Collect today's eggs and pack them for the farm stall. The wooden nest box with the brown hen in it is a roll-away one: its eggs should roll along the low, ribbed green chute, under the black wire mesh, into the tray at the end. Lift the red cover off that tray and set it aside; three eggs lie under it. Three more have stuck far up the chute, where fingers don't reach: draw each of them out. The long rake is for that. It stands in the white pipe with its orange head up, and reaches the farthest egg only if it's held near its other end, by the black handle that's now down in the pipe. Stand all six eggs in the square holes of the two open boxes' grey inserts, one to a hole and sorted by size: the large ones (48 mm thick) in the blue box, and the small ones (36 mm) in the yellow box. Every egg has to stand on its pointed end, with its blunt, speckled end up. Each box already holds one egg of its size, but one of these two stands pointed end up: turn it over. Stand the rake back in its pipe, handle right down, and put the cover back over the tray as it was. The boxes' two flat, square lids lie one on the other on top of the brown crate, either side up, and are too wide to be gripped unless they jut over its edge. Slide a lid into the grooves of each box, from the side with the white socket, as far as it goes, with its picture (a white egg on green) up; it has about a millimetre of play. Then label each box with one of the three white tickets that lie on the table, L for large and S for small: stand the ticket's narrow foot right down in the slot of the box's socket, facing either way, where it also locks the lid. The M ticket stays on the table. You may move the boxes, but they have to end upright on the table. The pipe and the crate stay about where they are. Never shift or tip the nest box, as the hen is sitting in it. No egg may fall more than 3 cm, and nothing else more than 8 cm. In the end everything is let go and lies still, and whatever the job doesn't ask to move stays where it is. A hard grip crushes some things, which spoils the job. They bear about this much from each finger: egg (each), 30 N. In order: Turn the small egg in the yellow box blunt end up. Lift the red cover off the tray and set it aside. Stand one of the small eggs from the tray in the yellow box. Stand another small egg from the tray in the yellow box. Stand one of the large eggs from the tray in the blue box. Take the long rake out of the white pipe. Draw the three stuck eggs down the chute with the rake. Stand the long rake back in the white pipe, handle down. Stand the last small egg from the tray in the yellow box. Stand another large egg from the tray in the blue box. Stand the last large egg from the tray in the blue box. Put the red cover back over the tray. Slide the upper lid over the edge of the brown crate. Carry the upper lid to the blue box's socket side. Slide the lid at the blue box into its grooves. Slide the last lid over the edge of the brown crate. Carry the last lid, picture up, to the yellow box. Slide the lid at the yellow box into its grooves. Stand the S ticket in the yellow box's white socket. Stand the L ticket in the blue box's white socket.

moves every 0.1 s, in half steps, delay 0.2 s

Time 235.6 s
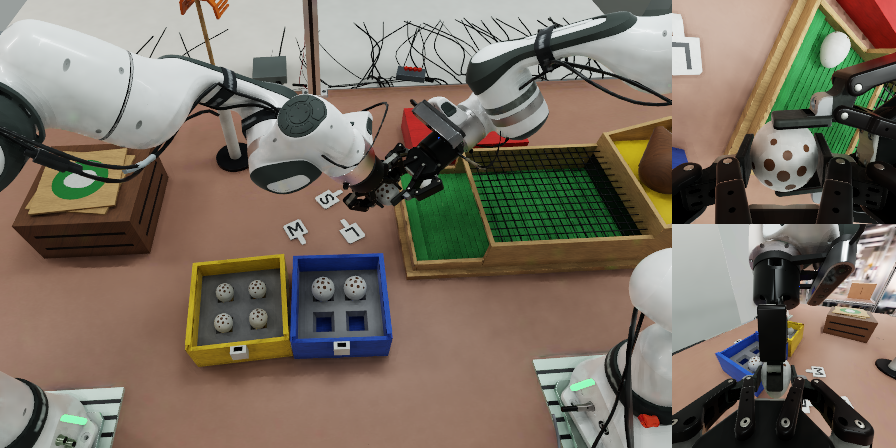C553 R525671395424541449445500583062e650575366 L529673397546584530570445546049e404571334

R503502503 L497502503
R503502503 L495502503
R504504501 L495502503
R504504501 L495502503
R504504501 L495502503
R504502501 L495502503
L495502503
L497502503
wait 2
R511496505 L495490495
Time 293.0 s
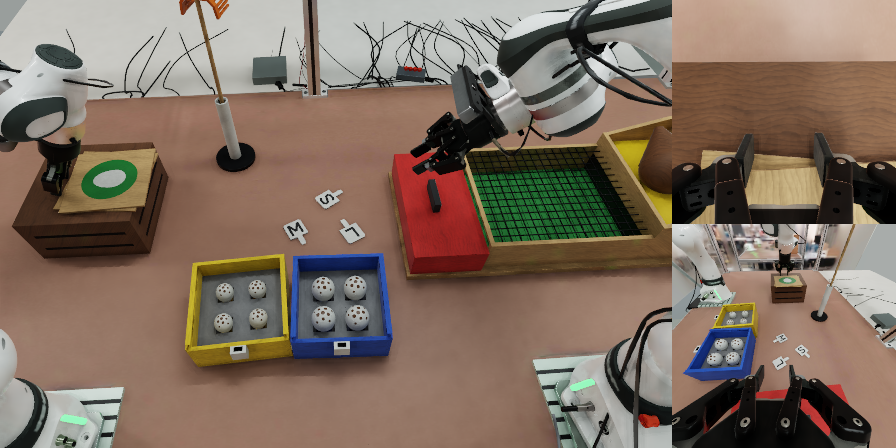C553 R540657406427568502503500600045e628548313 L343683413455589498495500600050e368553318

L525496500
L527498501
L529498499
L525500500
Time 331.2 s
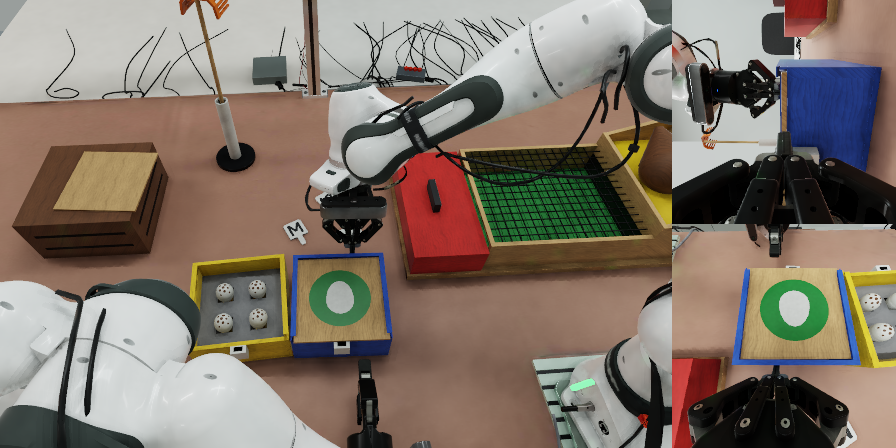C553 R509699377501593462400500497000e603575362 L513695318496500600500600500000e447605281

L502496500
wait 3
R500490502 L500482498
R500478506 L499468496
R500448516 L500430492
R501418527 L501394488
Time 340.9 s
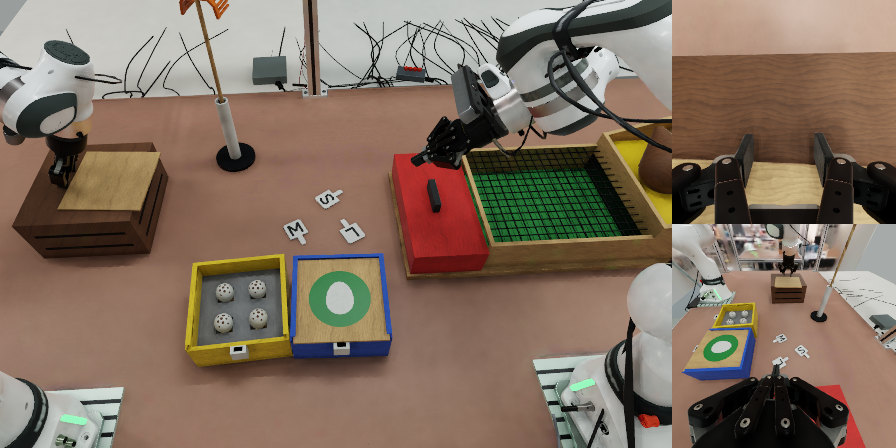C553 R540657406427568502503499600000e614550306 L345685419455589500496499600050e374555323

L527500492496496501500
L518500492496494501500
L515502491496494499500
L515502491
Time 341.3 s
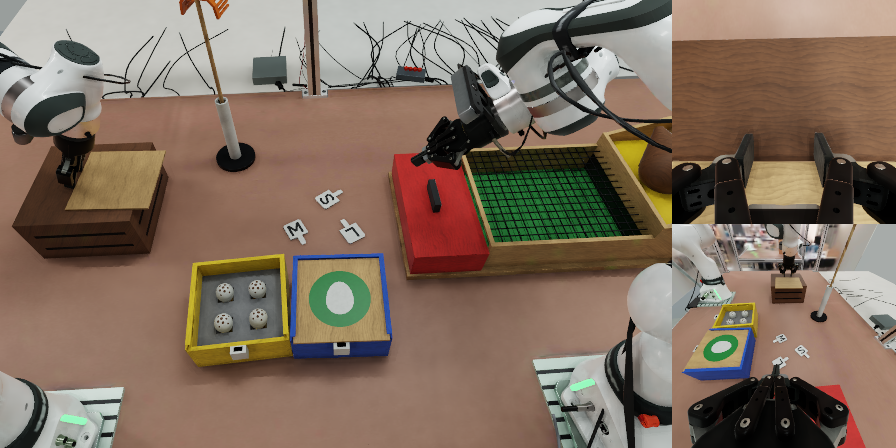C553 R540657406427568502503499600000e614550306 L347684419454589499496499600050e375556323

L513502491
L513502491
L513500491
L513500491
L510500494
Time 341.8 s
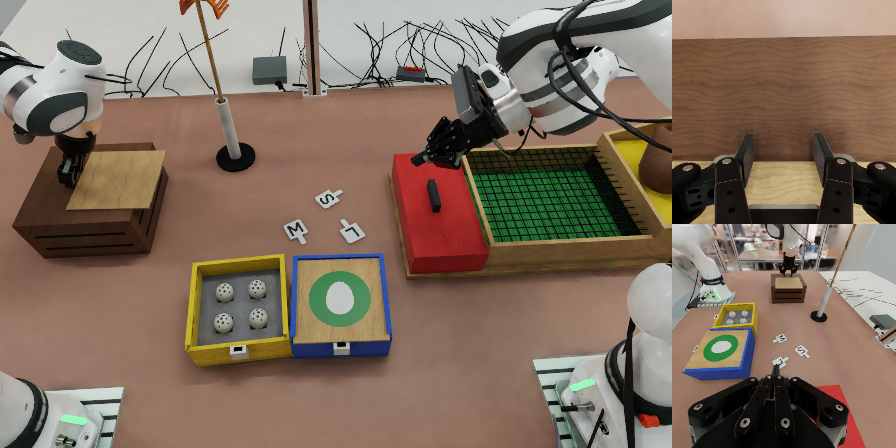C553 R540657406427568502503499600000e614550306 L348685419455589498495500600050e376556323

L505502497
hold
hold
hold
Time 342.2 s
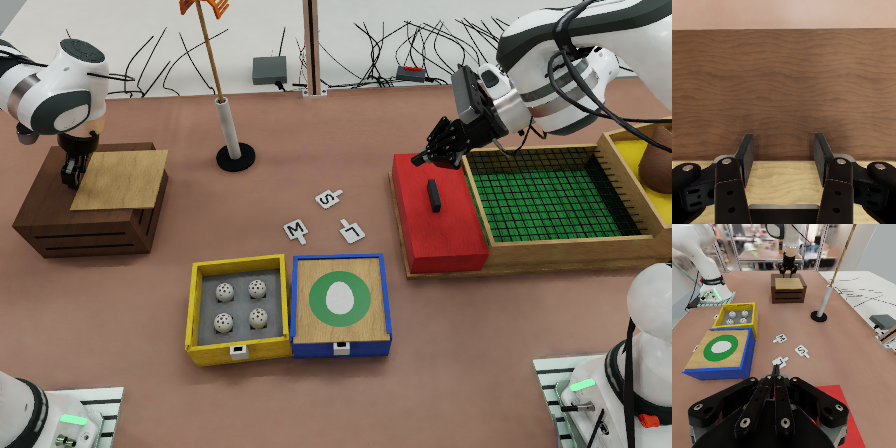C553 R540657406427568502503499600000e614550306 L349685418455589497494500600050e376556323

hold
L498492501
L498484501
L498466500500502502500
L500448498497504503500
L518436492487516509490
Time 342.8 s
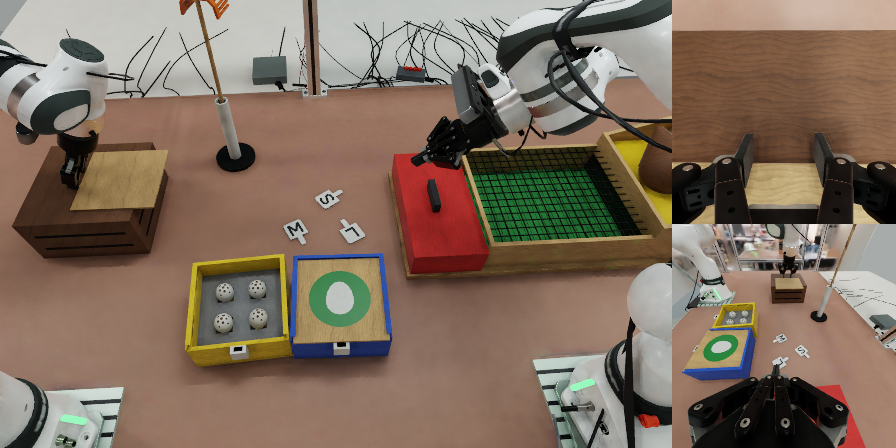C553 R540657406427568502503499600000e614550306 L349684419455589497493500600050e376556323

L537428485478526515490
L569434479460542527490
L593442474447556536500
L607452478439566544500
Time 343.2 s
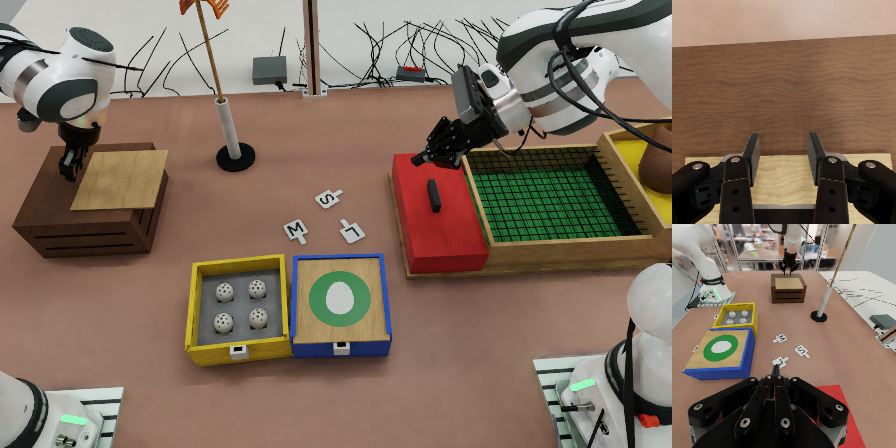C553 R540657406427568502503499600000e614550306 L355676416447584489504515599040e380556323

L609462487436572550500
L604474496431572552500
L603480502428570554500
L597494517426562555500
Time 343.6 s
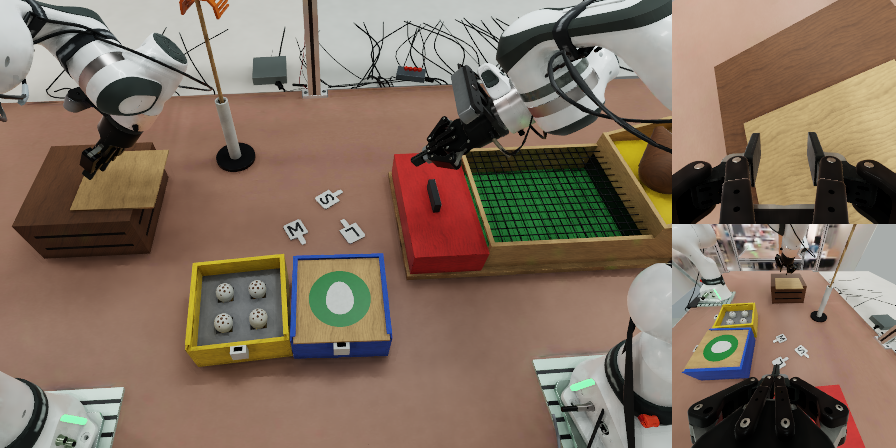C553 R540657406427568502503499600000e614550306 L372670410428568486526545585040e388559325

L593502532422556554500
L587520553417546557500
L583534569414536561500
L577550578419528560500
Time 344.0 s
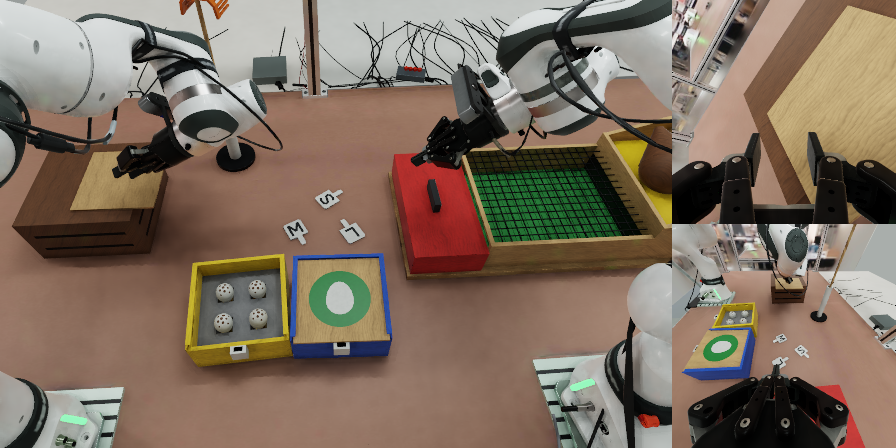C553 R540657406427568502503499600000e614550306 L389669409409540489530581550040e404572333

L573562579426522555500
L557568568443514543500
L543564557457510532500
L524544543475504518500
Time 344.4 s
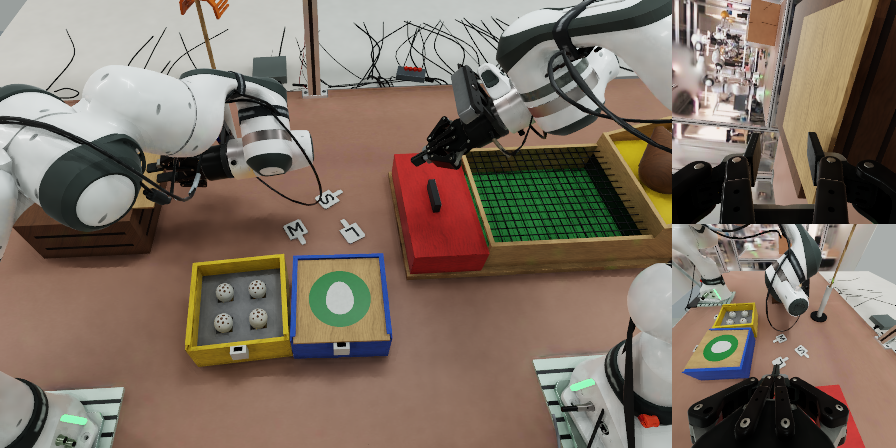C553 R540657406427568502503499600000e614550306 L400678416401509493508599511040e419596343

L509524535487502509500
L500500531493502502500
L497486528
L495480526
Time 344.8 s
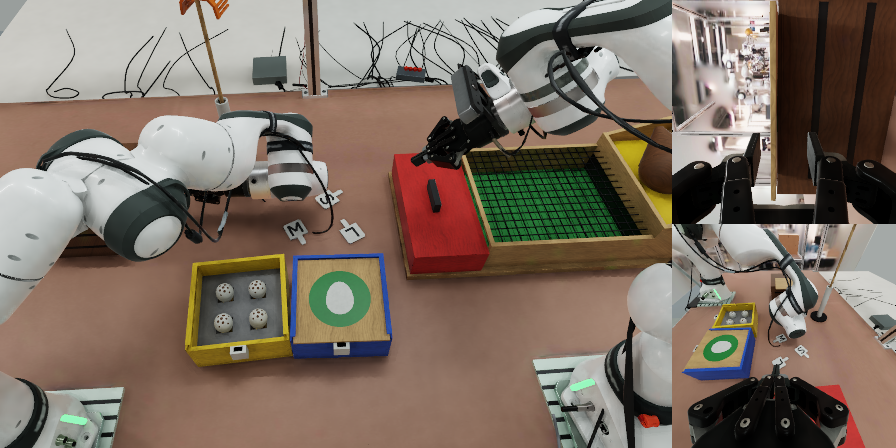C553 R540657406427568502503499600000e614550306 L403688418400500493500600502040e424613347

L494480523
L491482520
L491484518
L490488514
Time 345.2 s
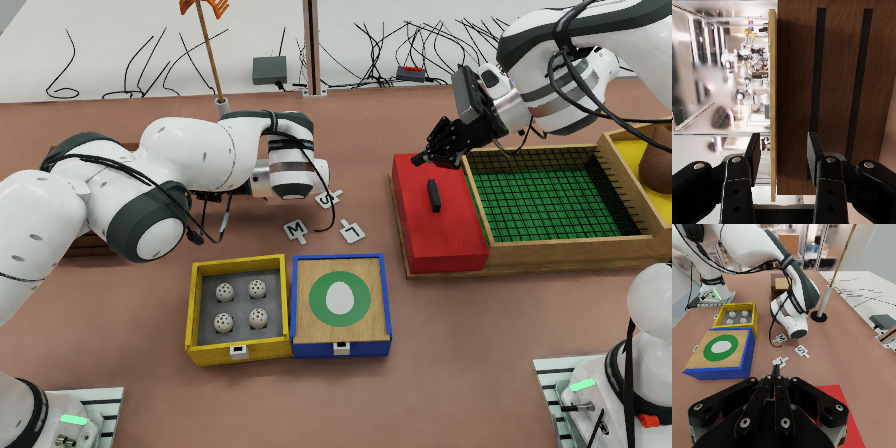C553 R540657406427568502503499600000e614550306 L404686419400501494501600501040e424614347

L491492510
L495496505
L498498501
hold
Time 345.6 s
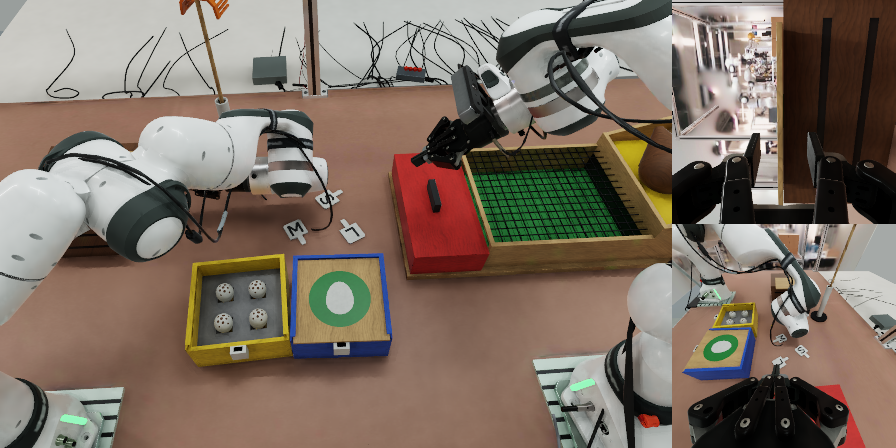C553 R540657405427568502503499600000e614550306 L403685421400499495499600500040e424614347

hold
hold
hold
hold
